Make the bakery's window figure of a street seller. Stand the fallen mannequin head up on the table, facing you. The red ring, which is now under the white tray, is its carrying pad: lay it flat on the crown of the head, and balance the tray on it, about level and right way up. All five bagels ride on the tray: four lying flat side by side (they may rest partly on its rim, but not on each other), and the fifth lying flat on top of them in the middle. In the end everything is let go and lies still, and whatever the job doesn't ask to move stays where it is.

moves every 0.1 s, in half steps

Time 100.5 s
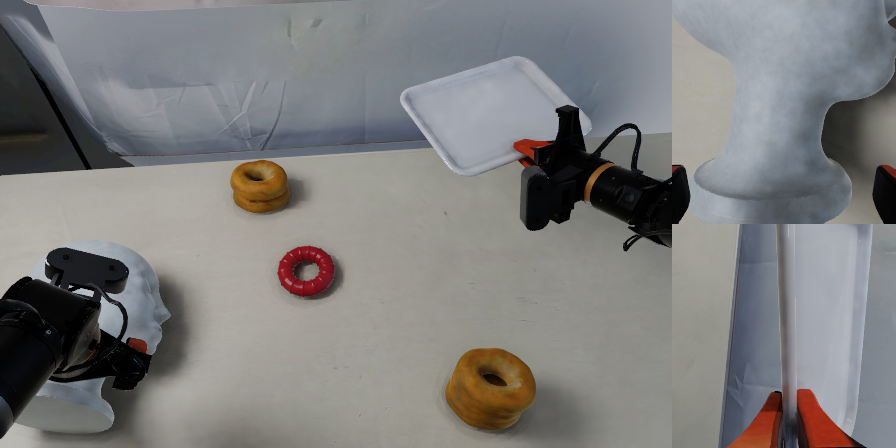C552 R570629388463538584486408536009 L421641314461589521591541495100

R574474525502526498492 L494516520473490512500
R566476522502524498492 L494518518475490512500
R563478520502524498492 L495516516475492510500
R553482515502520496492 L497512514481492510500
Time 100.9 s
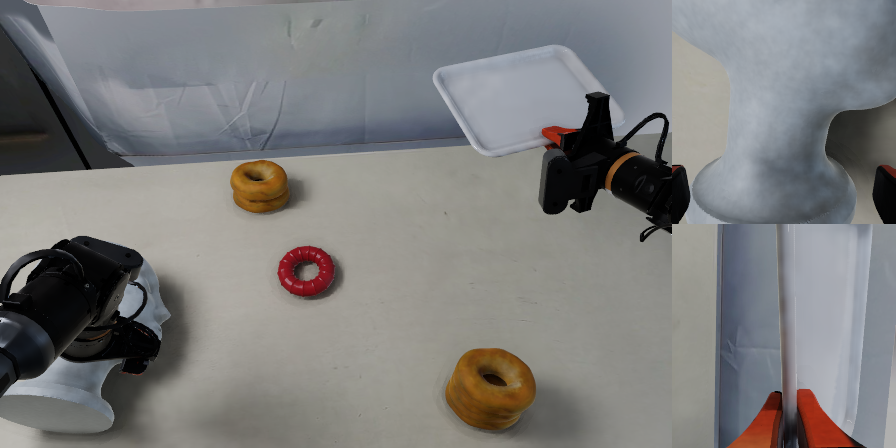C552 R579626391472537589491407536009 L420644318455589507589545494100

R545484512500518496492 L497510512483494509500
R539486511500514498492 L497508508487494507500
R535488509500512498492 L497506506489496507500
R531490509500510496492 L497506506492496505500
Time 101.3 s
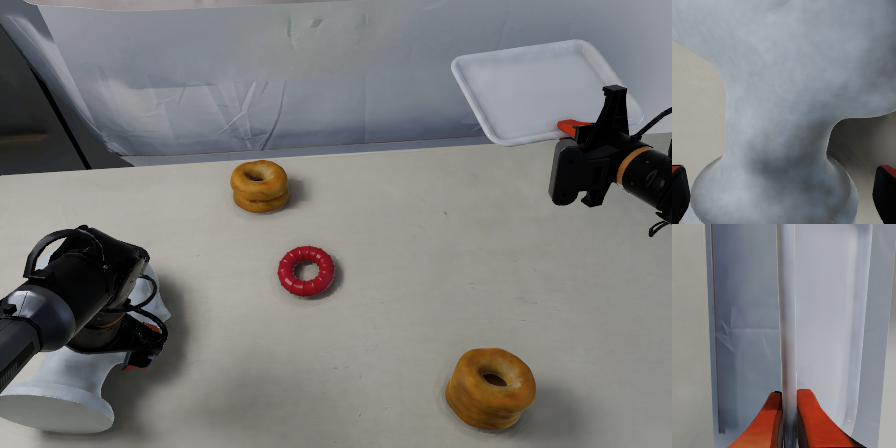C552 R584624392477537590494407536008 L419646319453588500588547493100

R529492509501510494492 L497504506492496505500
R528492506501510494492 L497504506492496505500
R530494507501510494492 L497504506492496505500
R526494506500510496492 L498502504493498505500
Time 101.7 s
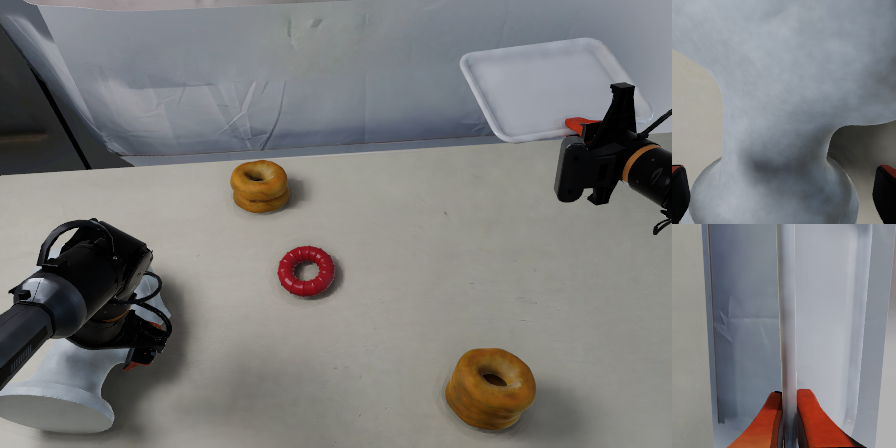C552 R586623393480537591494407536008 L419648320451587495587548492100

R520494506500508496492
R516494505500506496492
R514494505500506496492
R512496505500506496492
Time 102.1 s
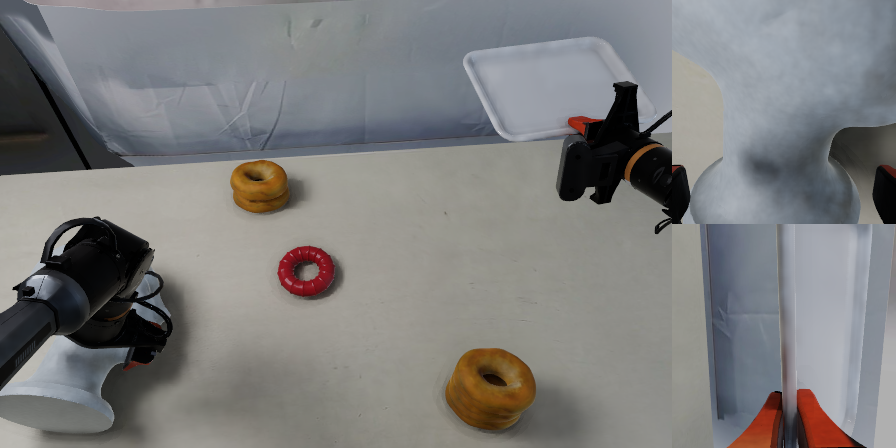C552 R587623393481536591495407536008 L419648320451587495587549492100

R512496505500506496492
R510498503
R504498502
hold
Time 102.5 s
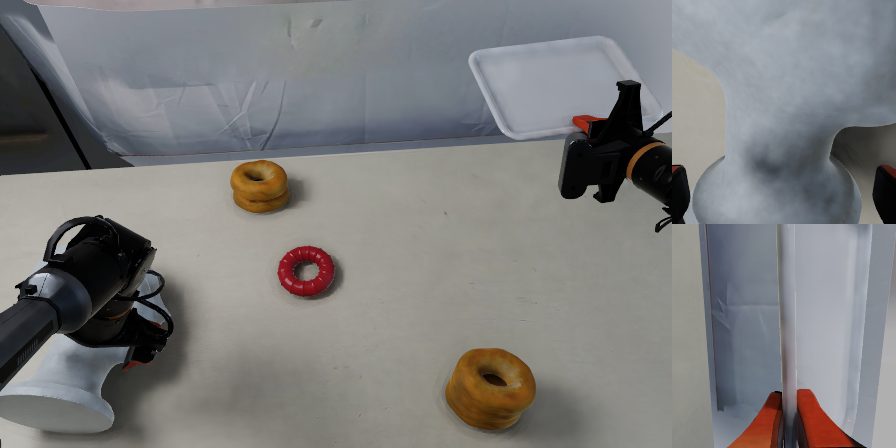C552 R589623393484537592494407536008 L419647320450586494586550492100

hold
hold
hold
hold
L490512497498496500500
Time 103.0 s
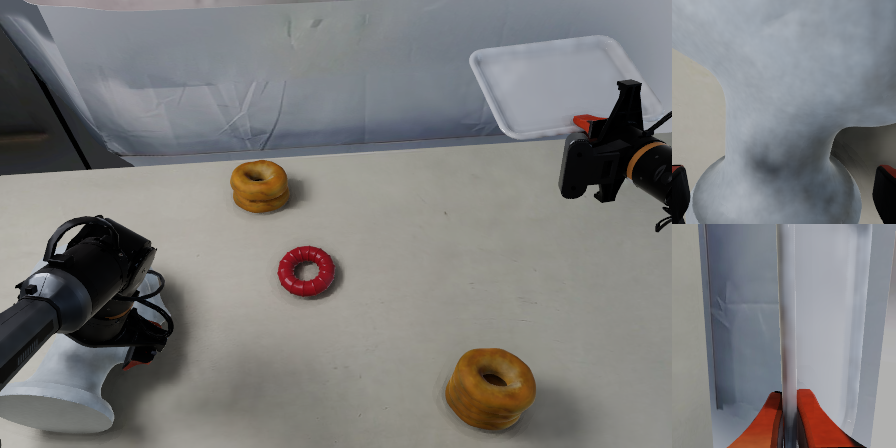C552 R589623393484537592494407536008 L419647320450586494586550492100

L483524492496494502500
L471540487492492503500
L467550485492492503500
L473544488494494501500
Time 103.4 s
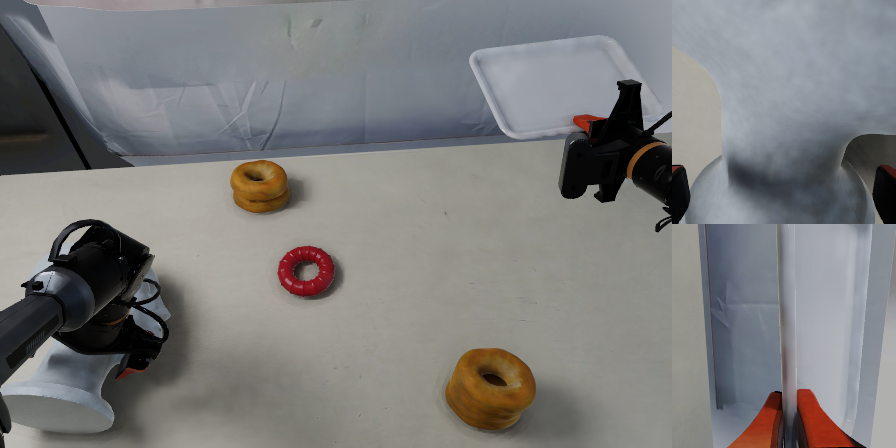C552 R589623393484537592494407536008 L416651319448585488586551492100

L477538490494496501500
L481534492
L481534490494498499500
L483530490
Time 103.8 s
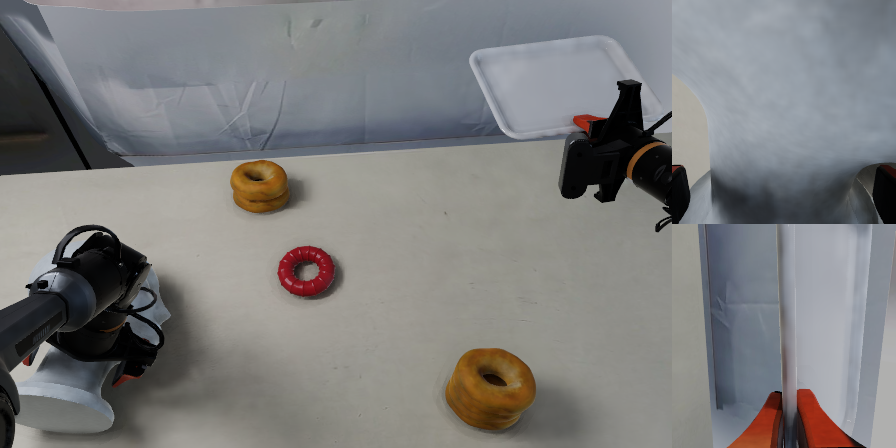C552 R589623393484537592494407536008 L413657318448584485585552492100

L489522491
L489520491498498500500
L489520493
L489522491496498500500
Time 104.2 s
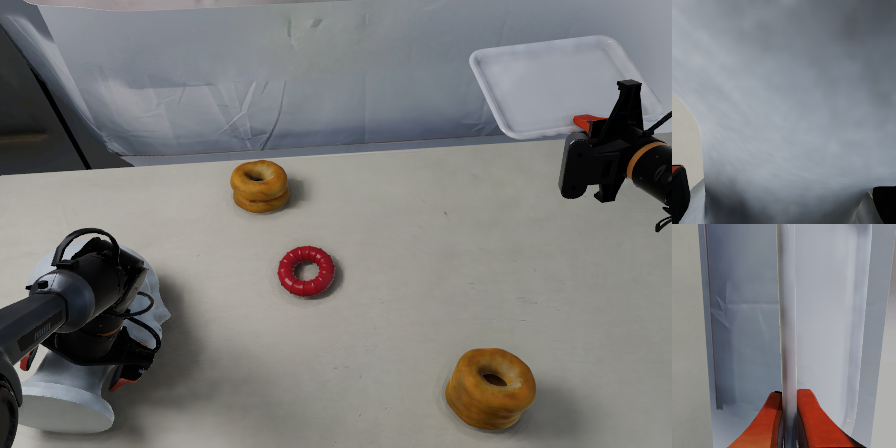C552 R589623393484537592494407536008 L411659317448583483585552492100

L489522491
L489520491496498500500
L493516493
L495512493
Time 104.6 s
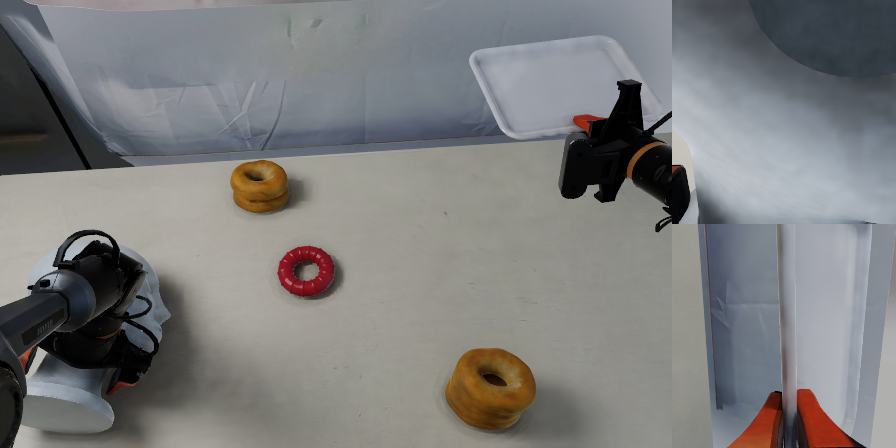C552 R589623393484537592494407536008 L410661317447583481585552492100

L497508494
L496508496
L496508496
L498508496
L498506496
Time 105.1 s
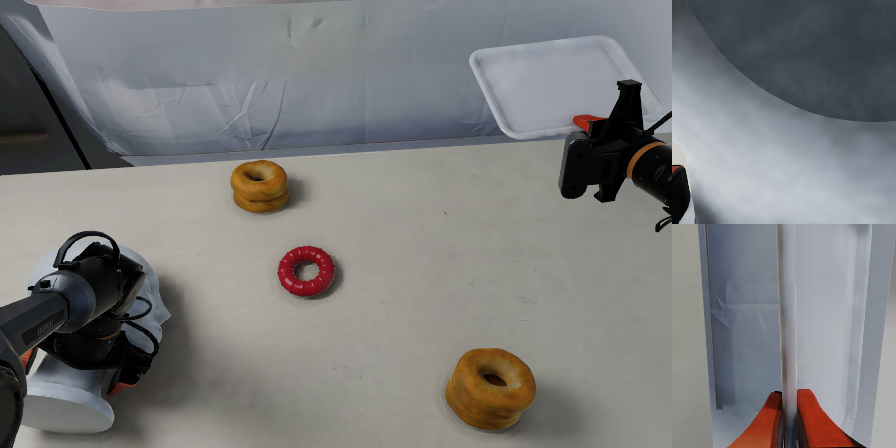C552 R589623393484537592494407536008 L410662317447583481585552492100

L498504496
hold
hold
hold
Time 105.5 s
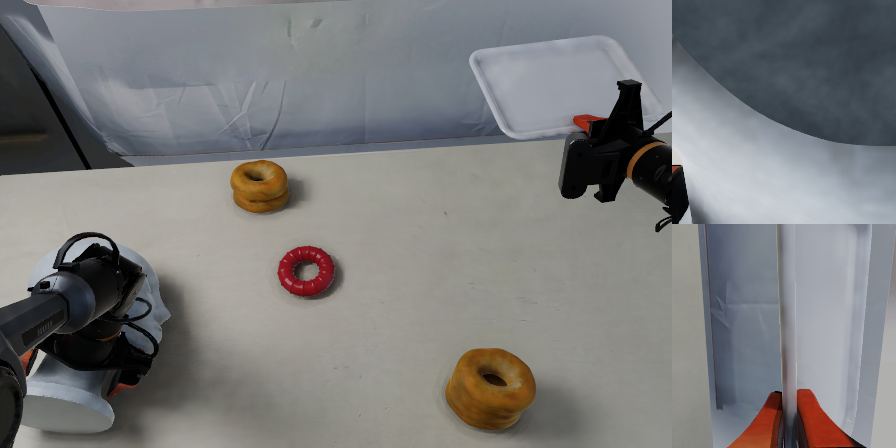C552 R589623393484537592494407536008 L410662317448583482585552492100

hold
L500500498500500500460
L498500498500500500460
L500500498500500500460
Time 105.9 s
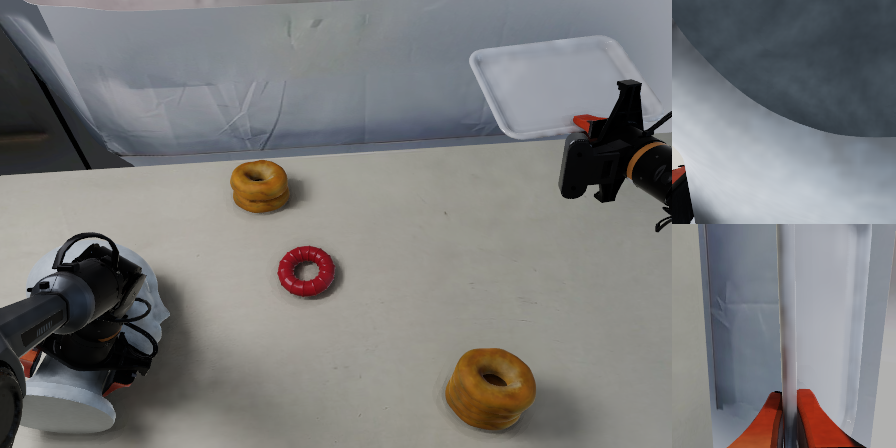C552 R589623393484537592494407536008 L410662317447583482585552492089

L500500498500500500460
L500500498500500500460
L502484498
L502470500
L509452509504506500490
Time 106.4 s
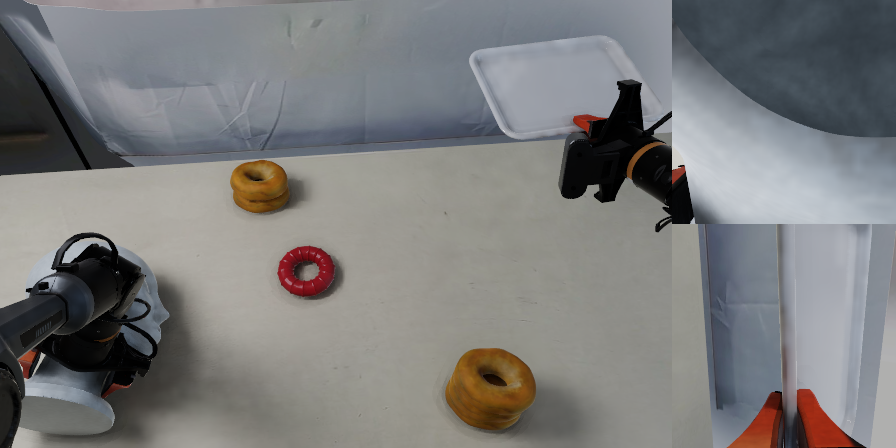C552 R589623393484537592494407536008 L410661316447583481585552491089

L516436522510510499490
L530438547522520498490
L544444566530528497490
L557454577537534493490
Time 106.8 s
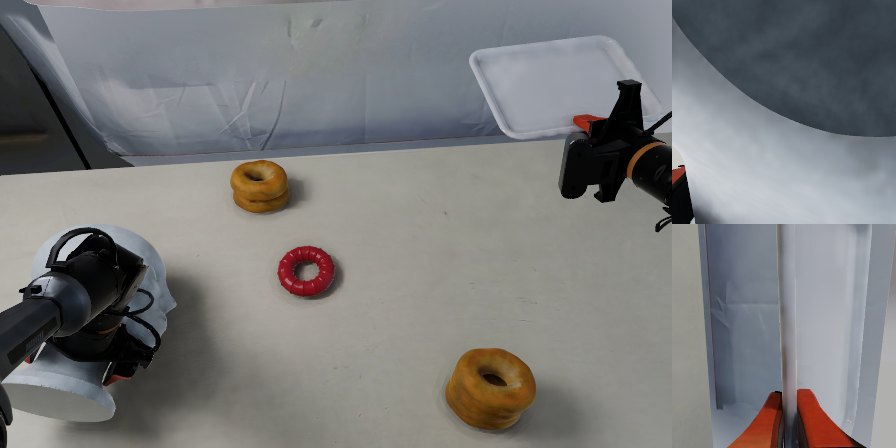C552 R589623393484537592494407536008 L412655318447584488585552488089

L565458586541538492490
L548464573535530493490
L552462569535530493490
L560460572535530493490
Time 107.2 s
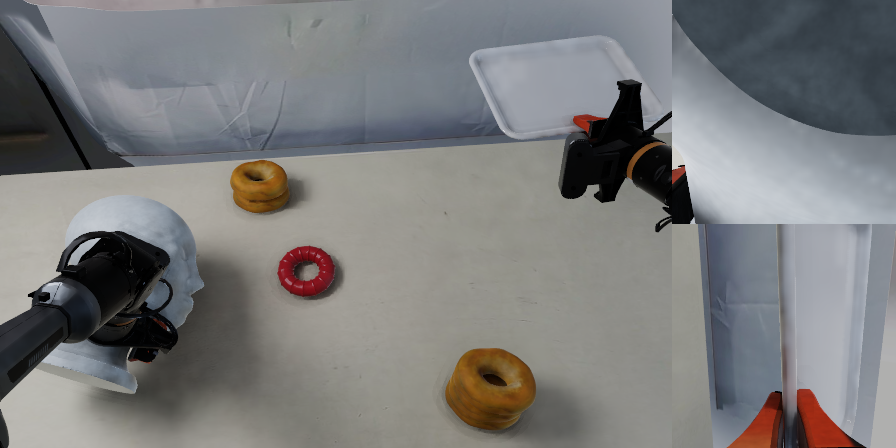C552 R589623393484537592494407536008 L421653327451586510584550482089

L553464563531526493490
L561464564533528491490
L568460566537528489490
L565460560533526489490
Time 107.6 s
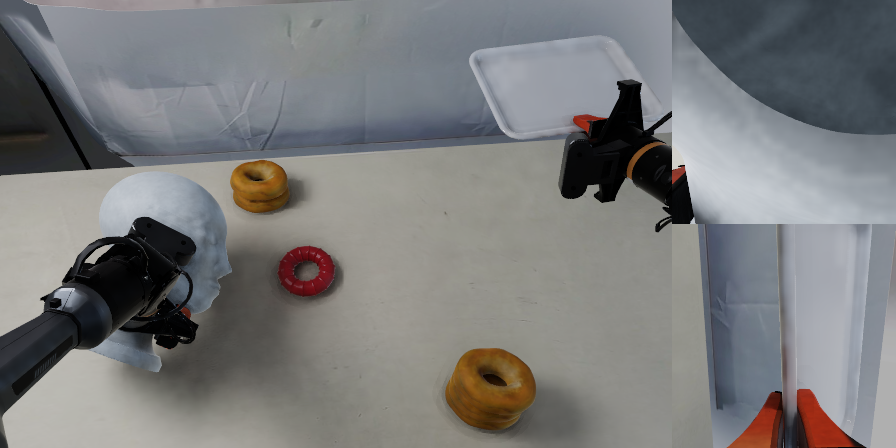C552 R589623393484537592494407536008 L428651334456586526584550478089

L571462557533526487490
L579462555533526485490
L574462551531524485490
L580460551532524483490
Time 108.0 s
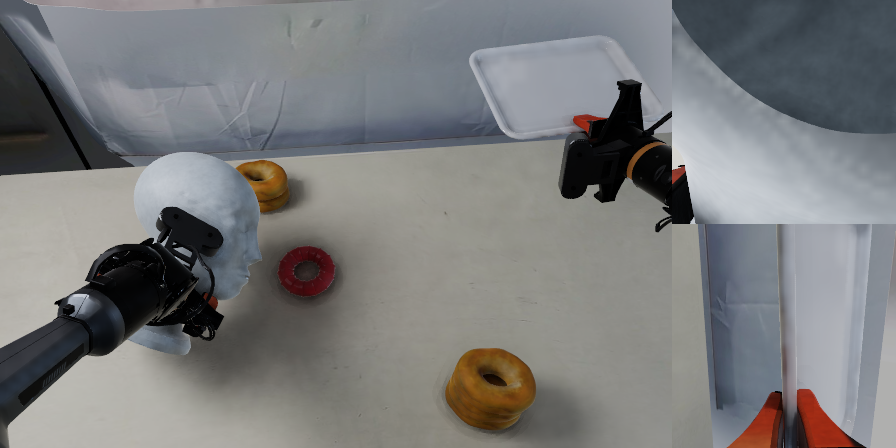C552 R589623393484537592494407536008 L439649341467584543584547473089

L586460550532526481490
L584460548532524481490
L590460546530526479490
L596462545530526477490
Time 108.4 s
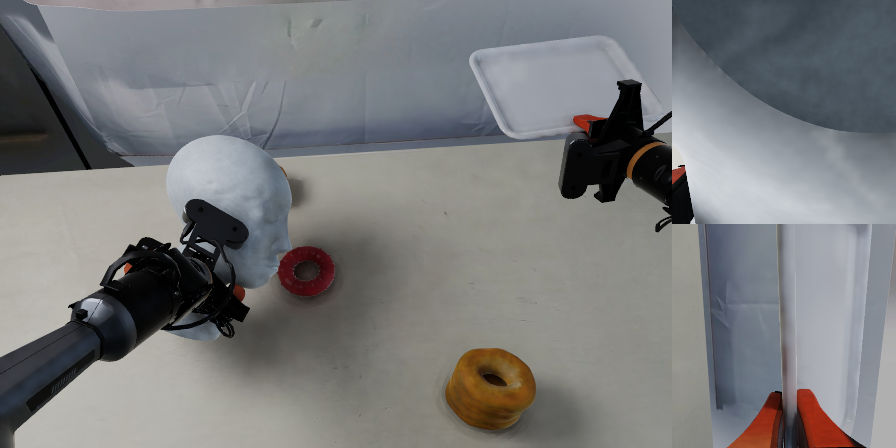C552 R589623393484537592494407536008 L450648346480581555585543469089

L595462541528526476490
L599466539526526474490
L603468537526526474490
L601470535524526474490
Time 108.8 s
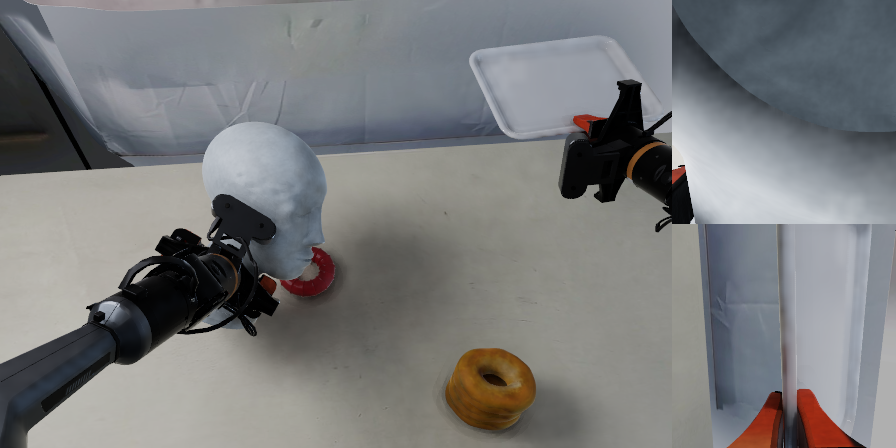C552 R589623393484537592494407536008 L463647351496576565585536463089

L605468533524526474490
L607466534525528472490
L608466532523526472490
L612462532523528472490
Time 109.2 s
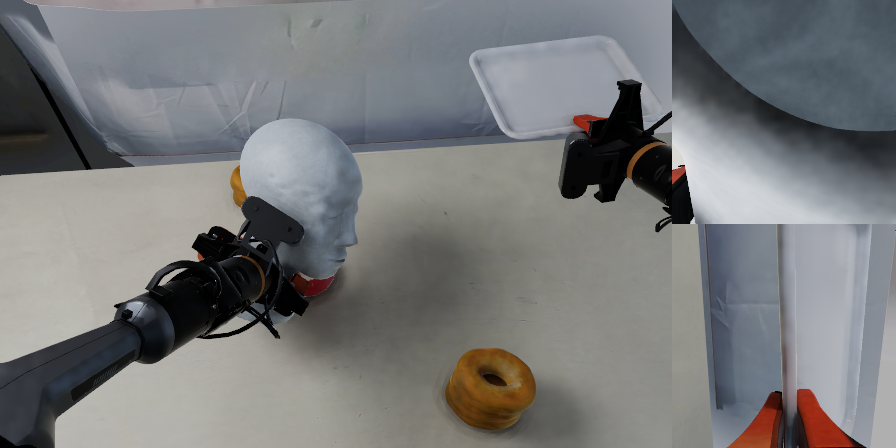C552 R589623393484537592494407536008 L474648353511572569584530456089

L614460530523528470490
L612456530523528470490
L614458528523528468490
L616458526523530468490
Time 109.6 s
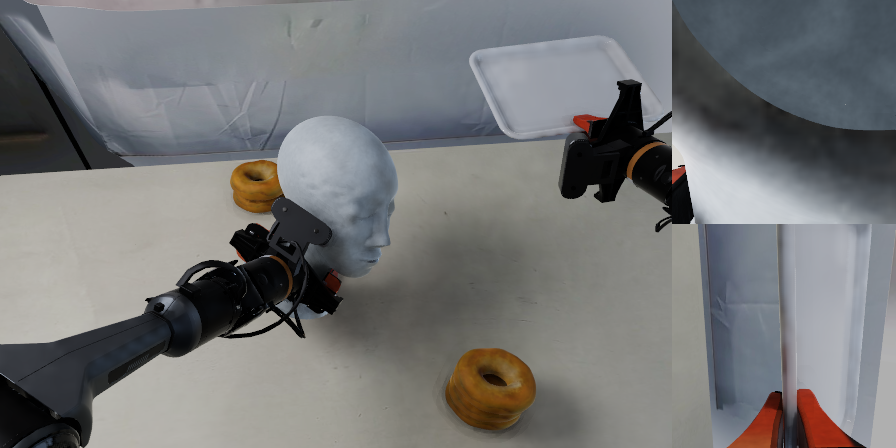C552 R589623393484537592494407536008 L489649356530565570581521446089

L610458524523530470490
L612460522521532470490
L615462520521534468490
L605462517521532470490
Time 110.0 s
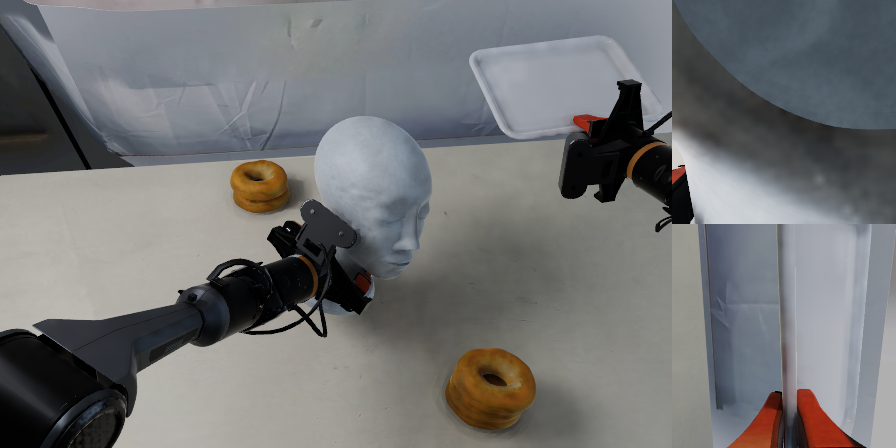C552 R589623393484537592494407536008 L501651359545558568576516437089

L605468515521534470490
L609470516521536468490
L591466514519530472490
L587470512519534472490
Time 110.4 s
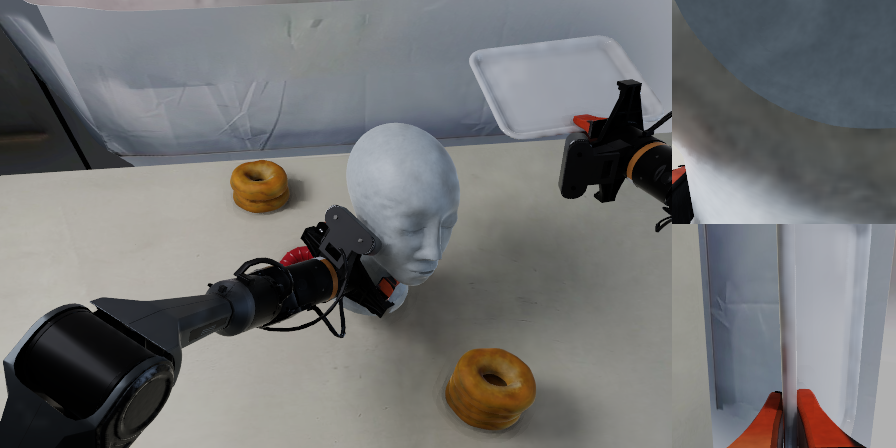C552 R589623393484537592494407536008 L515655361563547561566509425089

L589476512521540470490
L587486510521546466490
L578494507519548466490
L556498505517546467490
